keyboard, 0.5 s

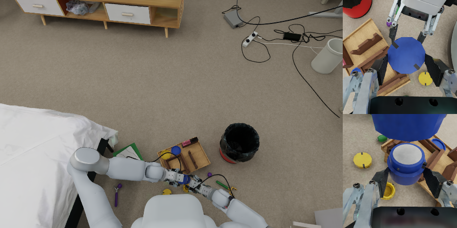R 83 1381 288, -58 66 48, 44 -25 86, 60. L 44 1301 279, 52 85 7, -17 18 -97, 62. Camera 1562, -1 87 50, 100 1 0

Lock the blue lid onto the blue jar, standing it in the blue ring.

R> x41 L> d9 f14 w3 i1 e1 x41
